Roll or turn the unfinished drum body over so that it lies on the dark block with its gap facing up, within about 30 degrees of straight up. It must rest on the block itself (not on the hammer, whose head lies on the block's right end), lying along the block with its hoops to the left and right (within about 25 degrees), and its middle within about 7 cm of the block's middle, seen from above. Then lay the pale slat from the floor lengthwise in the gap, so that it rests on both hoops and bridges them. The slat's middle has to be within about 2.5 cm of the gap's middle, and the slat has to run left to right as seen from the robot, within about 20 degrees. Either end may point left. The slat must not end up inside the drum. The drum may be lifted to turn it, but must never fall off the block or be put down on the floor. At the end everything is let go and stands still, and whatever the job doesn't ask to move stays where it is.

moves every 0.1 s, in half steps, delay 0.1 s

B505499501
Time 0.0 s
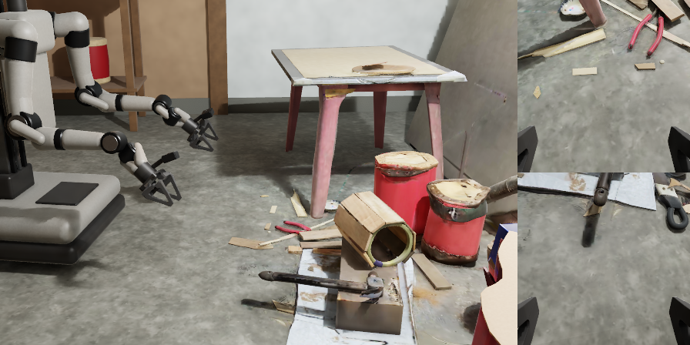C520 R439664628573565477488479403089e323613655 L457664769577564501486519403089e338614774

L501502494 B510497500
L501502496 B514496500
L500500498 B517495500
B518494500
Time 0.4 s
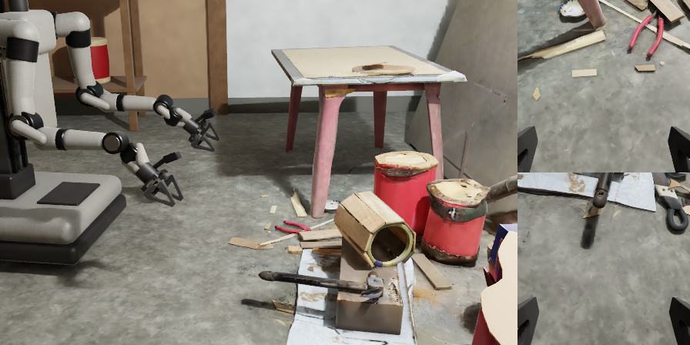C520 R441664628573565477488479403089e326613654 L459664769577564501486519403089e340614773

B519494500
B519494500
B519494500
B519494500
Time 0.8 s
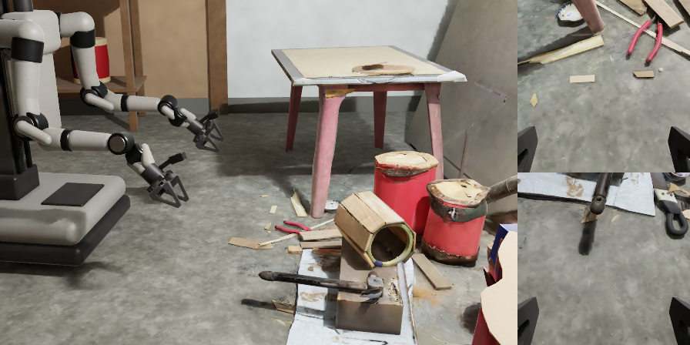C520 R446664626573565477488479403089e330613652 L464664767577564501486519403089e344614771

B518494500
B518494500
B518494500
B518494500
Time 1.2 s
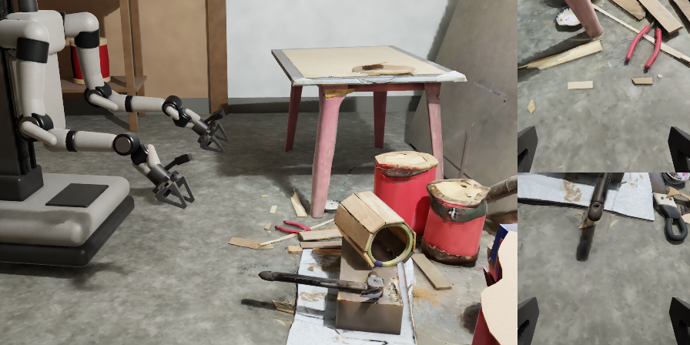C520 R450664624573565477488479403089e334613650 L468664765577564501486519403089e349614770

B519494500
B519494500
B519494500
B519494500
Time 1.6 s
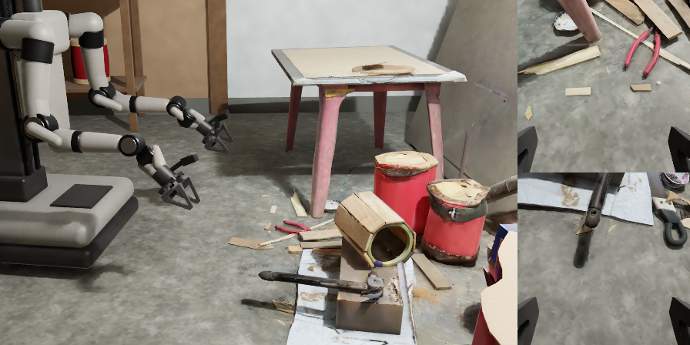C520 R454664622573565477488479403089e339613649 L473664763577564501486519403089e353614768

B518494500
B518494500
B518494500
B518494500
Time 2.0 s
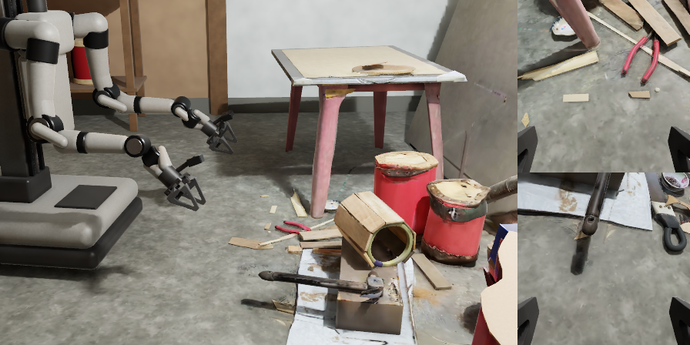C520 R459664620573565477488479403089e343613647 L477664761577564501486519403089e358614766

B519494500
B519494500
B519494500
B519494500
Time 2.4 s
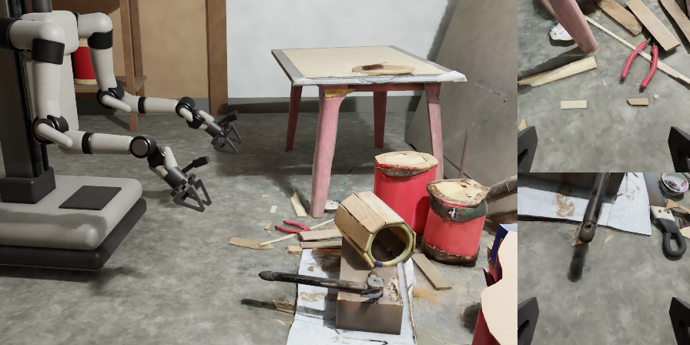C520 R463664618573565477488479403089e348613645 L481664759577564501486519403089e362614764

B518494500
B518494500
B518494500
B518493500
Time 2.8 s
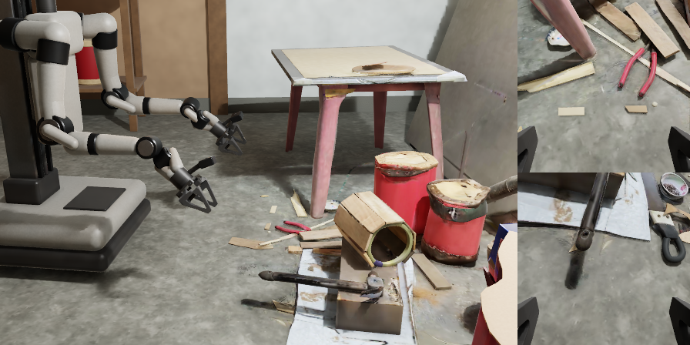C520 R467664616573565477488479403089e352613643 L485664757577564501486519403089e366614762

B519493500
B519494500
B519494500
B519494500
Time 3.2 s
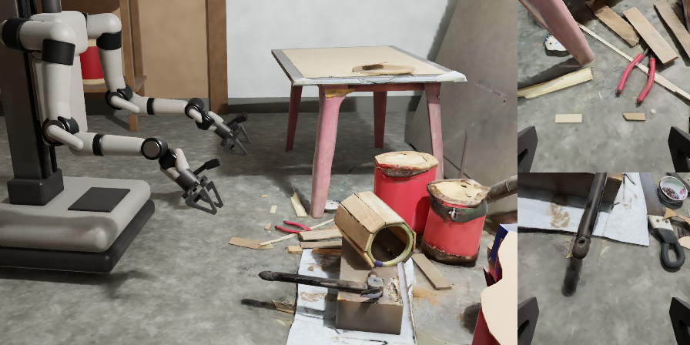C520 R471664614573565477488479403089e356613641 L490664755577564501486519403089e370614760

B519494500
B518494500
B518494500
B518494500
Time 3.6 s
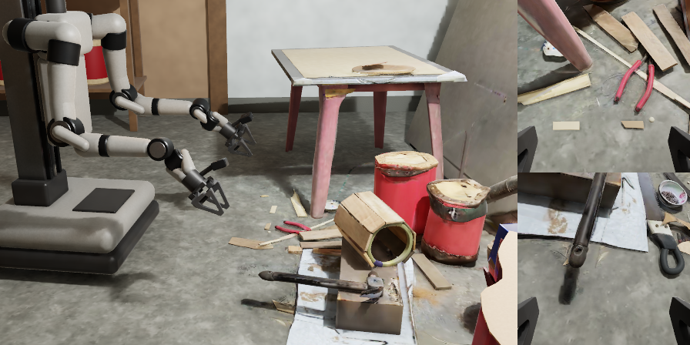C520 R477664612573565477488479403089e361613639 L495664753577564501486519403089e376614758

B518494500
B519494500
B519494500
B519494500
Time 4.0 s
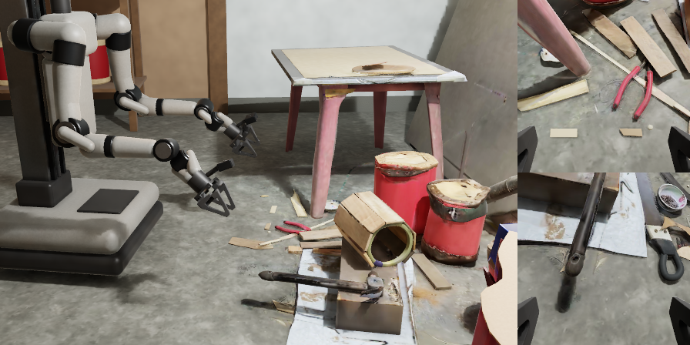C520 R480664610573565477488479403089e365613637 L499664752577564501486519403089e379614756

B519494500
B518494500
B518494500
B518494500
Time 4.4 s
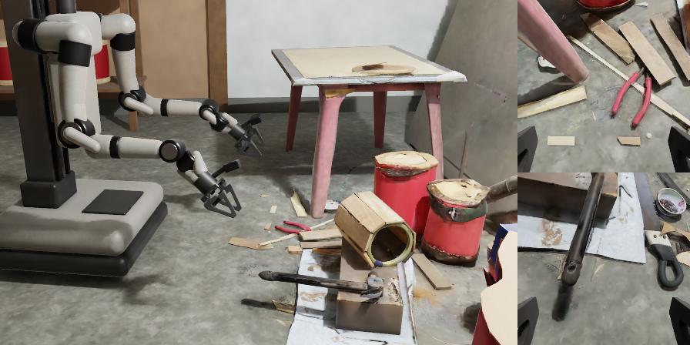C520 R485664609573565477488479403089e369613635 L503664750577564501486519403089e384614754

B518494500
B519494500
B519494500
B519494500
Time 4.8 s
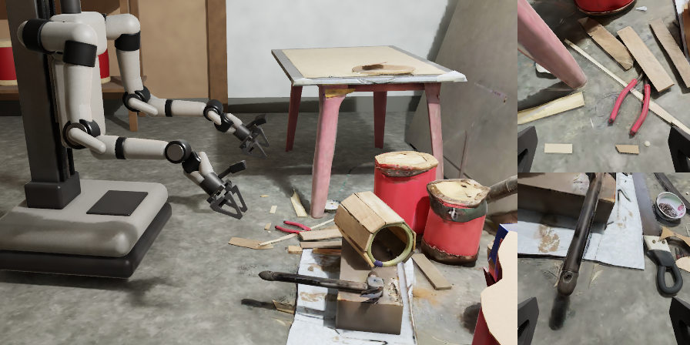C520 R490664606573565477488479403089e374613633 L508664747577564501486519403089e389614752

B519493500
B518493500
B518494500
B518494500
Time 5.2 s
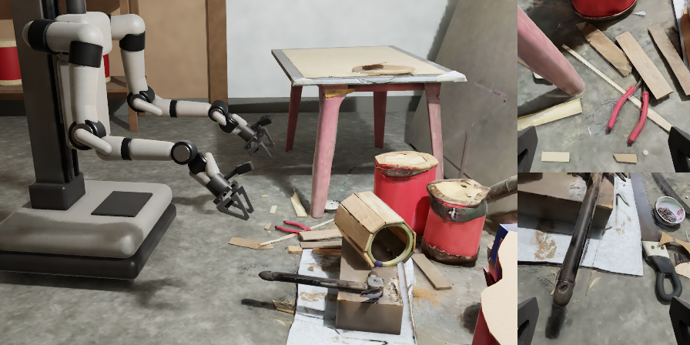C520 R494664605573565477488479403089e378613631 L512664746577564501486519403089e393614750

B518494500
B519494500
B519494500
B519494500
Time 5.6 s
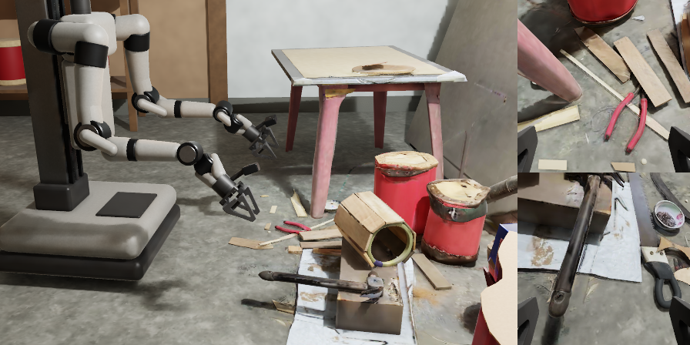C520 R499664602573565477488479403089e383613629 L517664744577564501486519403089e398614748

B519494500
B518494500
B518494500
B518494500
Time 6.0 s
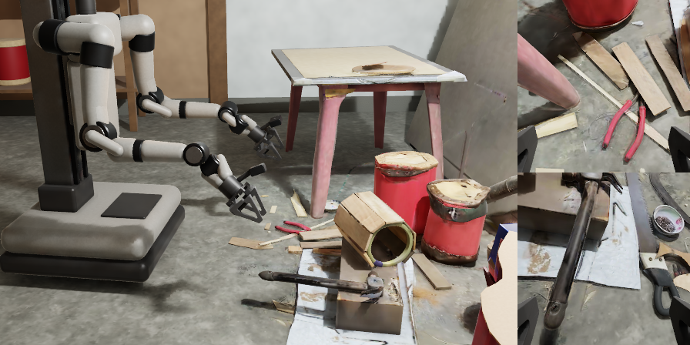C520 R503664601573565477488479403089e387613627 L521664742577564501486519403089e402614747

B518494500
B519494500
B519494500
B519494500
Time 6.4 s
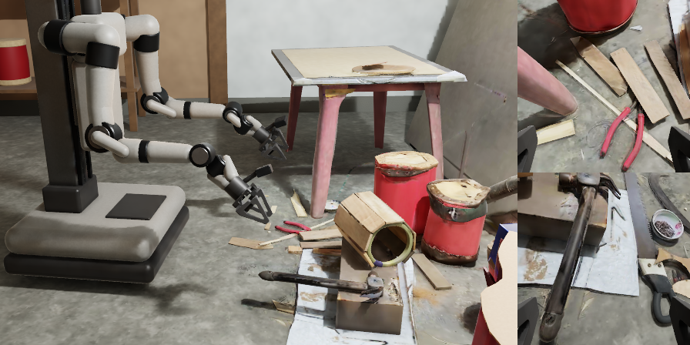C520 R507664599573565477488479403089e392613625 L526664740577564501486519403089e406614744

B519494500
B518494500
B518494500
B518494500
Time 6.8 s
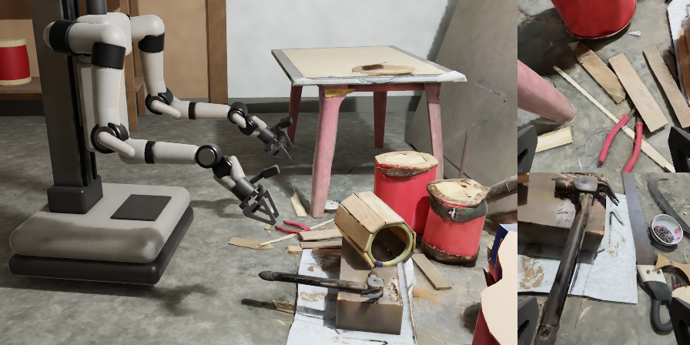C520 R512664597573565477488479403089e397613623 L530664738577564501486519403089e411614742

B519494500
B519494500
B519494500
B519494500
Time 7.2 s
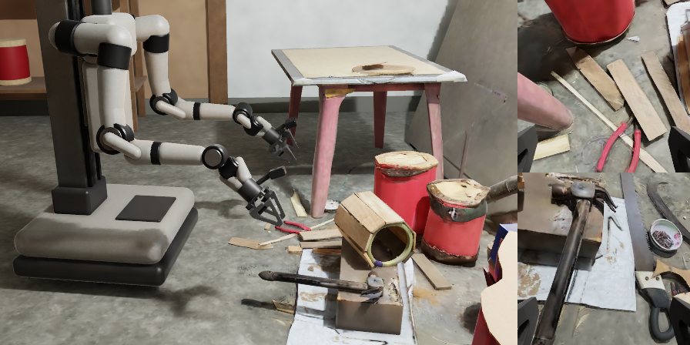C520 R516664595573565477488479403089e400613622 L534664736577564501486519403089e415614741

B518493500
B518493500
B518494500
B518494500
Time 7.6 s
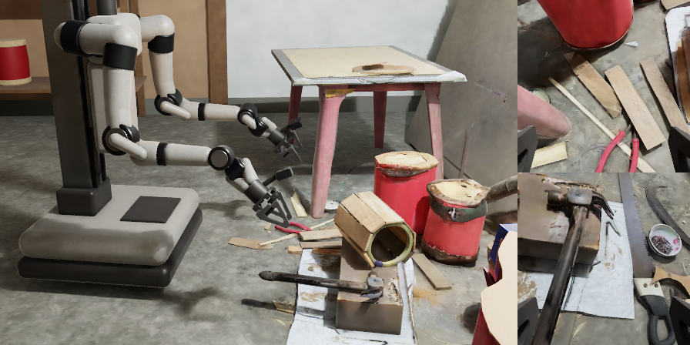C520 R520664593573565477488479403089e405613620 L539664734577564501486519403089e419614739

B519494500
B519494500
B519494500
B519494500
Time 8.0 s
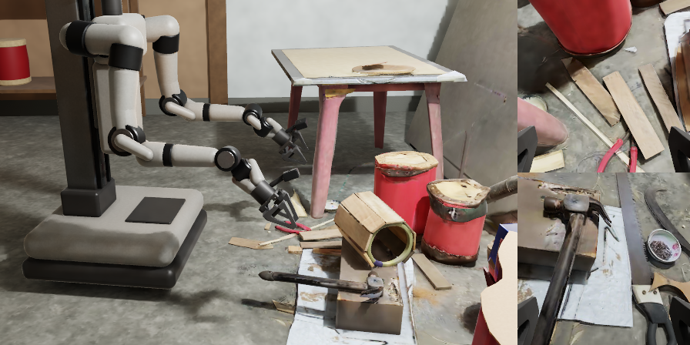C520 R525664591573565477488479403089e409613618 L543664732577564501486519403089e424614737

B518494500
B518494500
B518494500
B518494500
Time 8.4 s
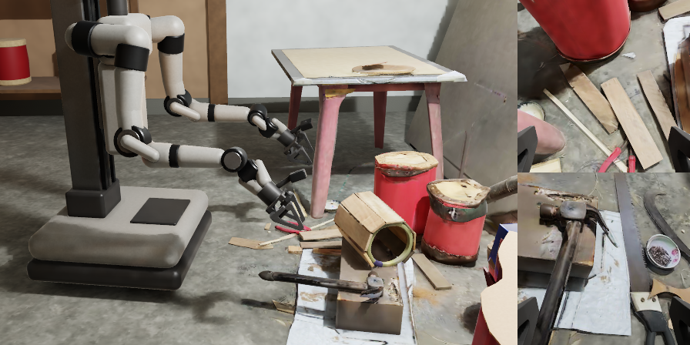C520 R530664589573565477488479403089e414613616 L548664730577564501486519403089e429614735

B519494500
B519494500
B519494500
B519494500
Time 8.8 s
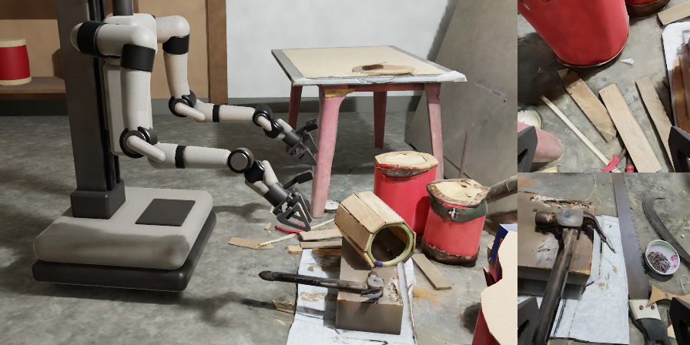C520 R534664587573565477488479403089e418613614 L552664728577564501486519403089e433614733

B518494500
B518494500
B518494500
B518494500
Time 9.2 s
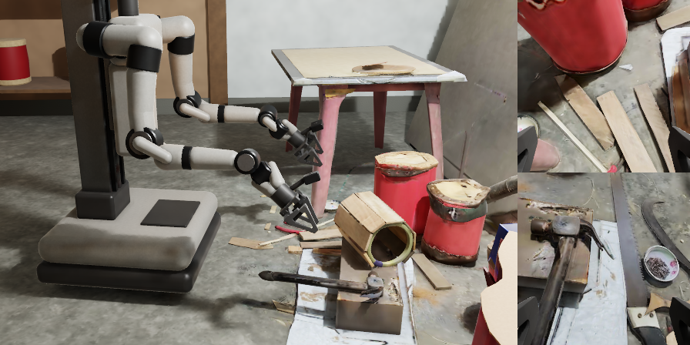C520 R539664585573565477488479403089e423613612 L557664726577564501486519403089e438614731

B519494500
B519494500
B519494500
B519493500
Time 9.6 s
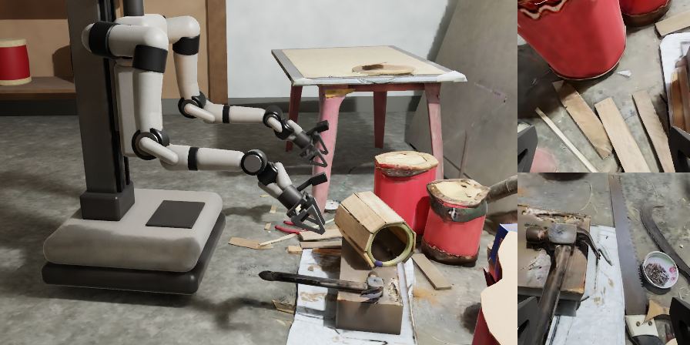C520 R542664583573565477488479403089e427613610 L561664725577564501486519403089e441614729

B518493500
B518494500
B518494500
B519494500
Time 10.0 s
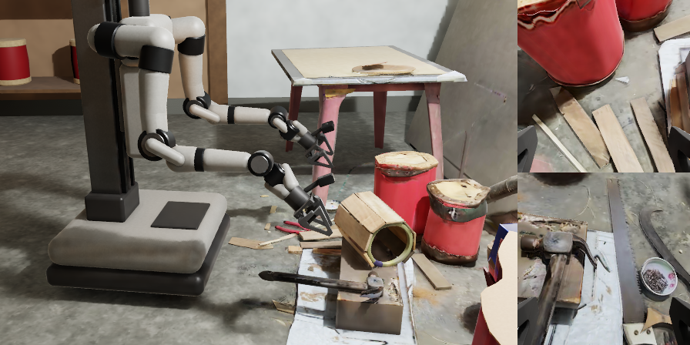C520 R547664581573565477488479403089e431613608 L565664722577564501486519403089e446614727

B519494500
B519494500
B519494500
B518494500
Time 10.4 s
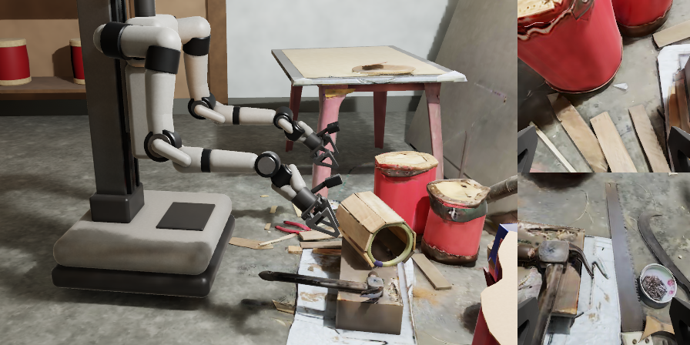C520 R552664579573565477488479403089e436613606 L570664720577564501486519403089e451614725

B518494500
B518494500
B518494500
B519494500
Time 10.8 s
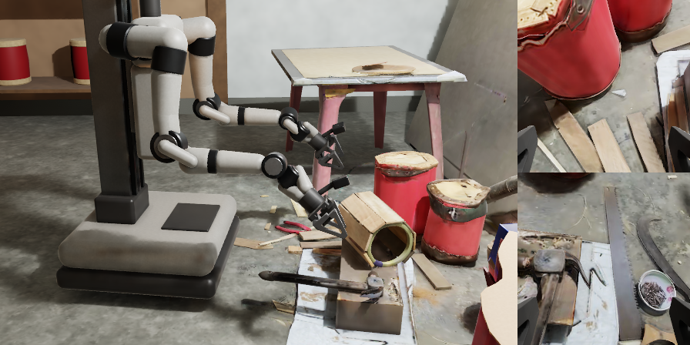C520 R556664577573565477488479403089e441613604 L574664718577564501486519403089e455614723

B519494500
B519494500
B519494500
B518494500
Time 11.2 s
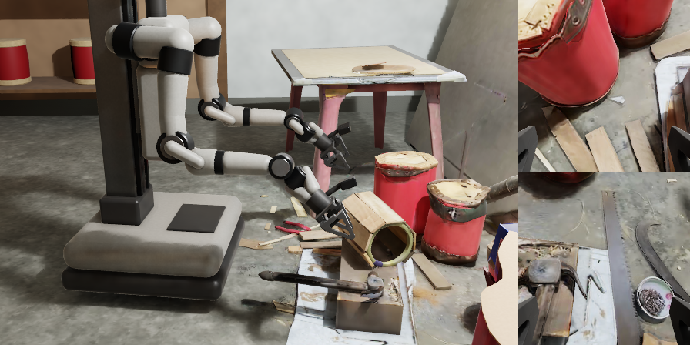C520 R560664576573565477488479403089e445613602 L578664717577564501486519403089e459614721

B518494500
B518494500
B518494500
B519494500
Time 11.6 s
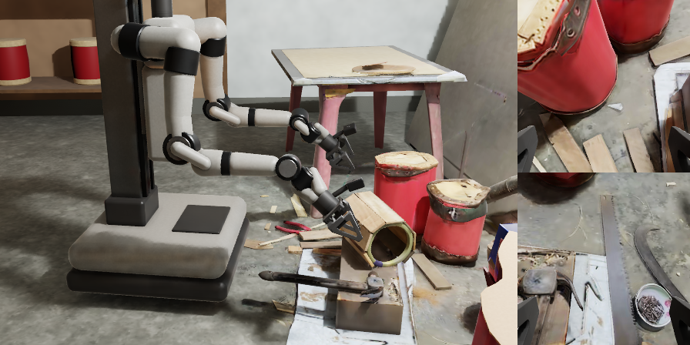C520 R565664574573565477488479403089e450613600 L583664715577564501486519403089e464614719

B519494500
B519494500
B519493500
B518493500
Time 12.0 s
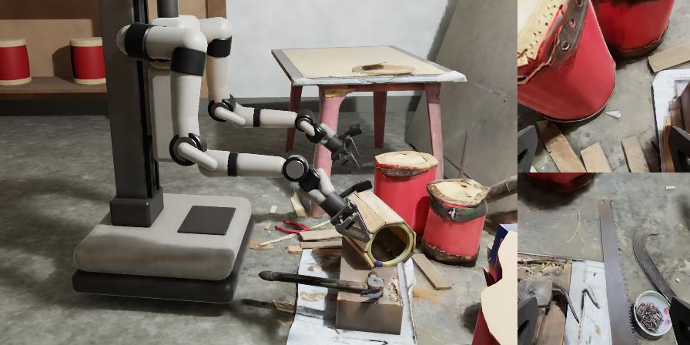C520 R569664572573565477488479403089e454613599 L587664713577564501486519403089e468614718

B518494500
B518494500
B518494500
B519494500
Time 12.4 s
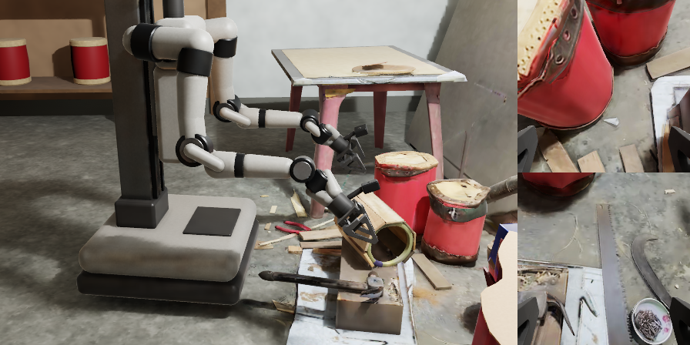C520 R574664570573565477488479403089e459613596 L592664711577564501486519403089e473614715

B519494500
B519494500
B514495500
B509496500
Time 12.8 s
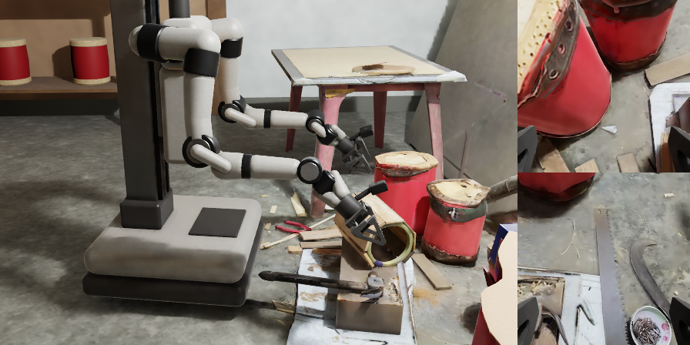C520 R578664568573565477488479403089e462613595 L597664709577564501486519403089e477614714

hold
hold
hold
hold
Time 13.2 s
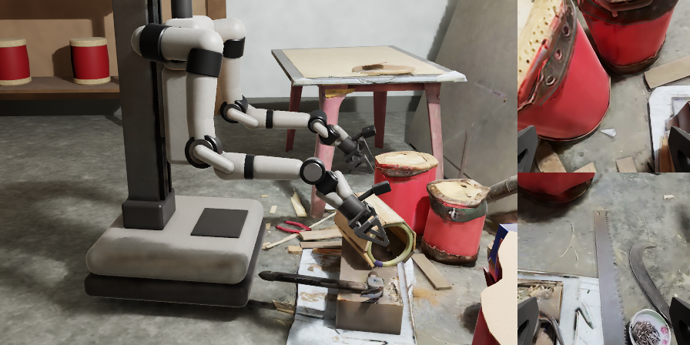C520 R579664567573565477488479403089e463613593 L597664708577564501486519403089e477614714

R493492511508488497500 L485492492491512495500
R489484524515476492500 L472484485485524492500
R483480524517470490500 L460486485481530490500
R474492519517470492500 L455494494483528492500
R476490521519470492494 L456490487483528490493
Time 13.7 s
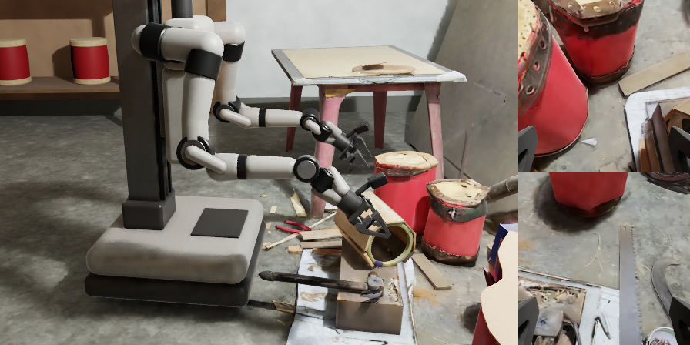C520 R578660572579562496504489401089e458613589 L593661704579558482471509405089e471615719

R481482523519470492494 L458484483481530490493
R483480524517470490494 L458484485481530490493
R481480525517470490500 L460486487481528490500
R479484525519470492500 L458486483481528490495
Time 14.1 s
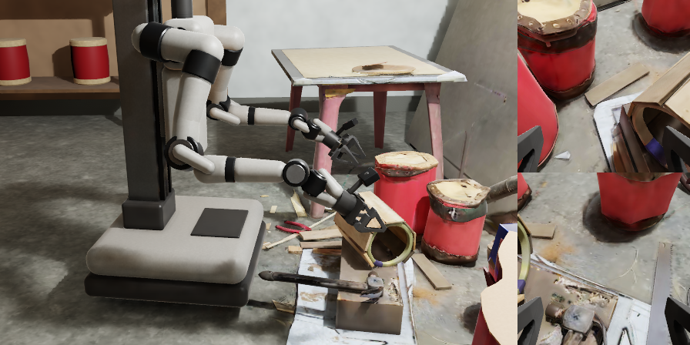C520 R575656579580554525528503404081e452612583 L584657701576546455450498413079e461614726

R481482523519470492500 L458484483480530488500
R483480522519470490495 L460482485480530488495
R478486521517472492495 L460484487481528490500
R478488521517472492494 L458488489483528492500
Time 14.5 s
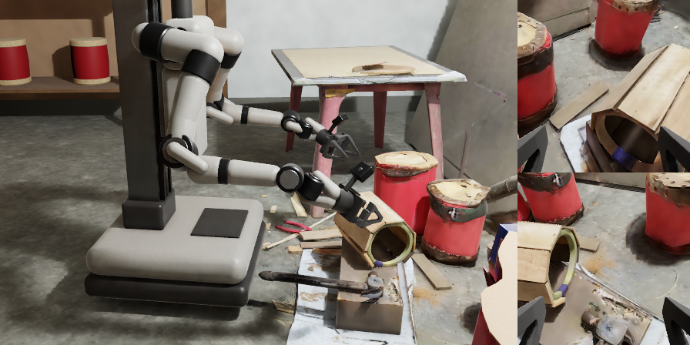C520 R572651585576544549549512413077e449610580 L577651696568532434432492427073e457614730

R479486523519472492500 L458488487483528490500
R482482518519472492500 L460486487481528490494
R484478520519470490500 L460486487481528490494
R488474520517470488495 L460486489481528490494
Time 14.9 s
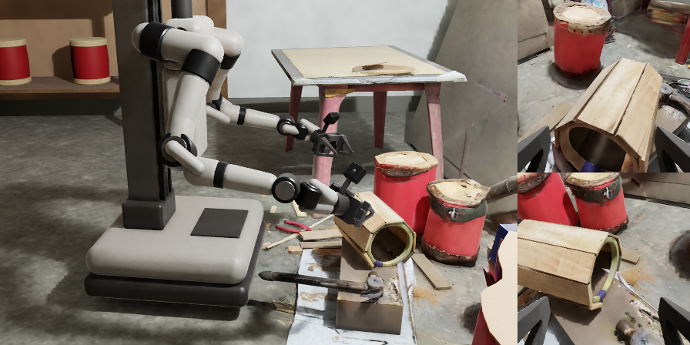C520 R566650590565532569566520428074e450609578 L568648692554517418418488444067e455613731

R490474519517472490495 L465484490483526490500
R494482515511482495500 L479490497489516493500
R494486519511484495500 L494494499496506499500
R491482523513480492500 L502494500
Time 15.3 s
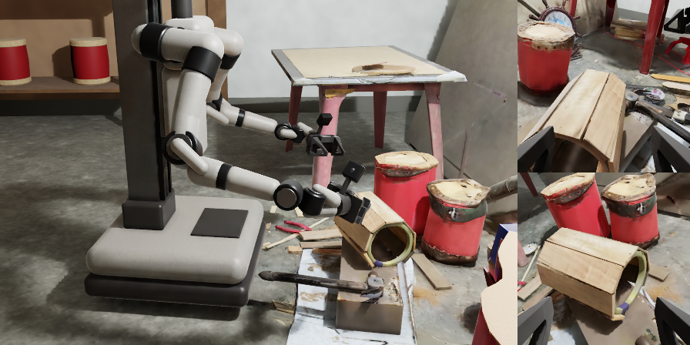C520 R565647592556523579576522439069e453607577 L563648692544509411412487455065e455613731

R493484521513480492500 L502496500
R498488512507490495500
R500488512505492495500 L500496500
R496488515507488495500
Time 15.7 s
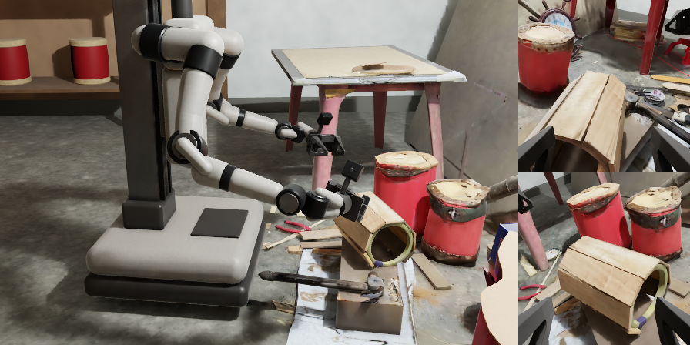C520 R563645595548516586583523449069e456607578 L563647692544508411412488455065e456613731

R494488515509486495500
R496488515509486495500
R498488514507488495500
R501490510506492497500
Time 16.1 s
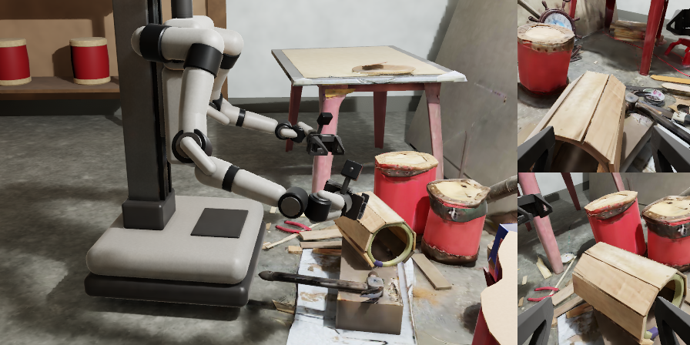C520 R561643597541510591588523458069e459606578 L563647692544508411411488455065e456613731

R501492506
R501496504
R501496504
R501498504
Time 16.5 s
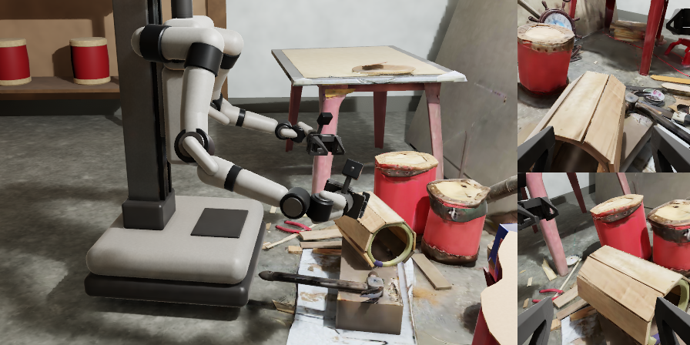C520 R561643598540509591588523459069e460606578 L563647692544508411411488455065e456613732

R501496504
R501498504
hold
R500512500e500514500 L500514500e500514498
R500528500e498528500 L500528500e500528498
R500540500e498540500 L502540500e502540498
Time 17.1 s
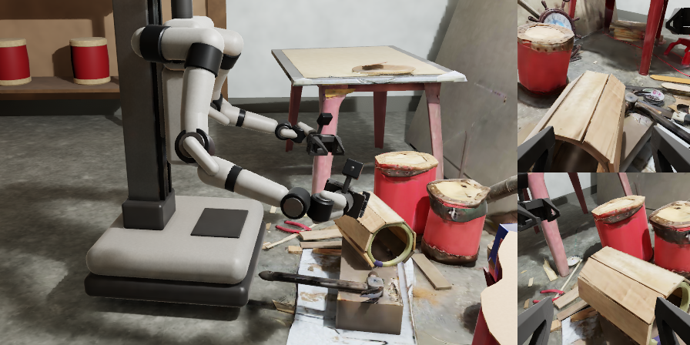C520 R561644598539508592589523460069e460608578 L563649692544508411411487455065e456615732

R500546500e498544500 L502544500e502544500
R500546500e498544500 L500544500e500544500
R500546500e498544500 L500544500e500544498
R500546498e498544500 L500544500e500544498
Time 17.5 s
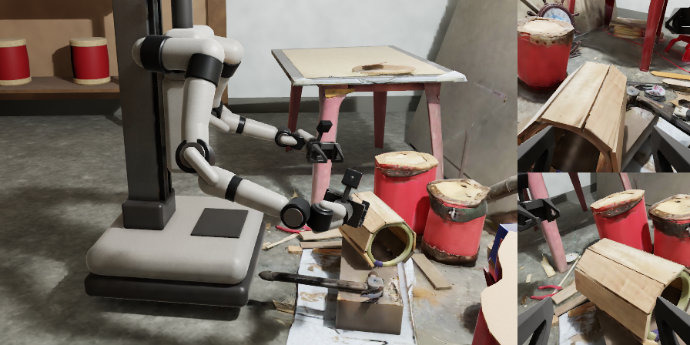C520 R561650598539508592589523460069e460614578 L563655692544508410411487456065e456620732

R500546498e498544500 L502544500e500544498
R500544500e498544500 L502544500e500544500
R500544500e498544500 L500544500e500544500
R500544500e498544500 L500544500e500544498
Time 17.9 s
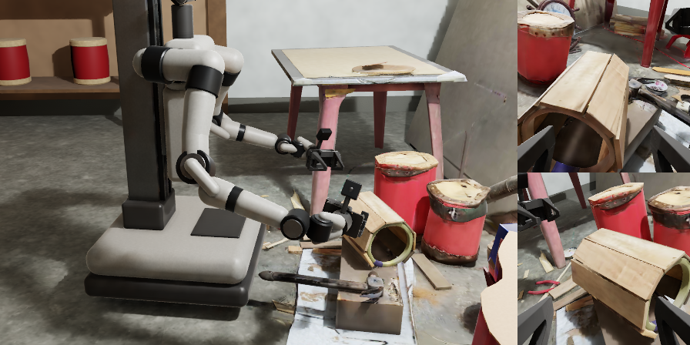C520 R561657598539508592589523460069e460621578 L563662692544508410411487456065e456627732

R500544500e498544500 L502544500e500544498
R500544500e498544500 L502544500e500544498
R500544500e498544500 L500544500e500544500
R500544500e498544500 L500546500e500544500
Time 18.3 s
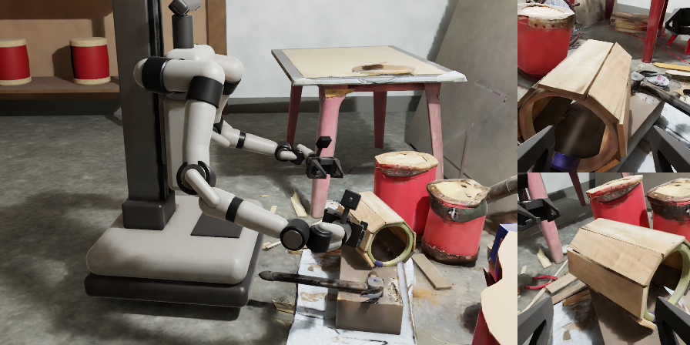C520 R561665598539508592589523460069e460629578 L563670692544508410411487456065e456635732

R500544498e498544500 L500546500e500544498
R500546498e498544500 L502544500e500544498
R500546498e498544500 L502544500e500544498
R500544500e498544500 L500544500e500544500
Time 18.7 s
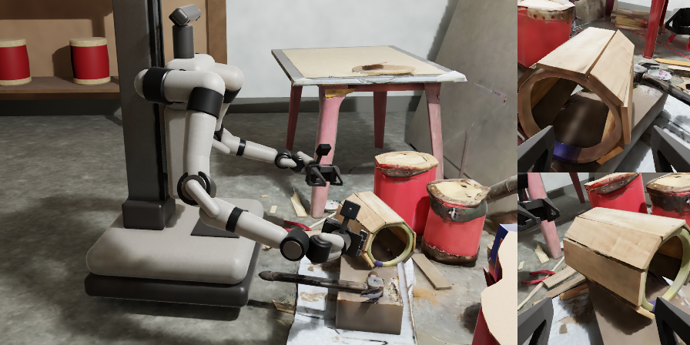C520 R561672598539508592589523460069e460636578 L563677692544508410411487456065e456642732

R500544500e498544500 L500544500e500544500
R500544500e498544500 L500544500e500544498
R500546498e498544500 L502546500e500544498
R500534498e498532500 L502532500e500532498
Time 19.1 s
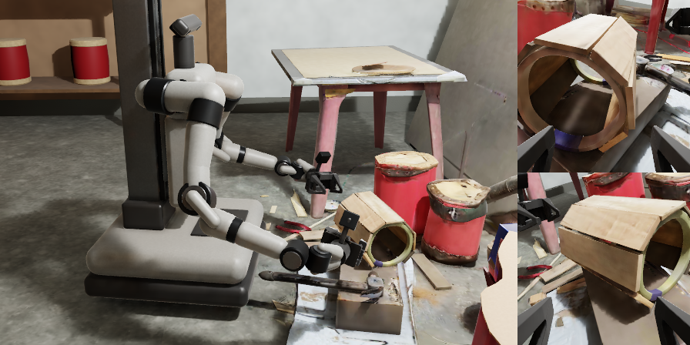C520 R561679598539508592589523460069e460642578 L563684692544508410411487456065e456648732

R500520500e498520500 L500520500e500520500
R500510498e498512500 L500510498e500512500
R500510498e498510498 L500510500e500510500
R500510498e496510497 L502510500e500512500
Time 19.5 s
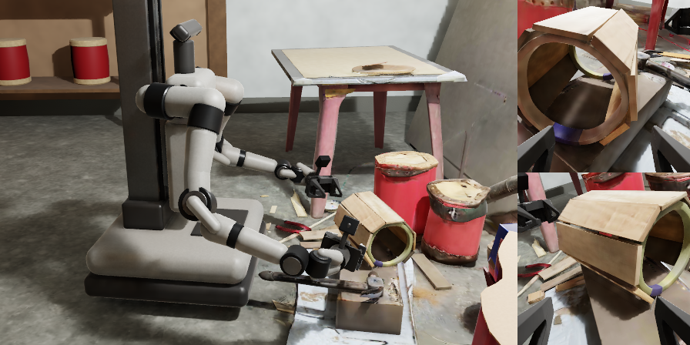C520 R561681599539507592589523460069e460645579 L563686692544508410411487456065e456651731

R499508496e495512495 L502508500e500512502
R502506498e495514495 L502506500e498514502
R500508498e496514497 L502510500e500514500
R499510496e496510499 L502508500e500510500
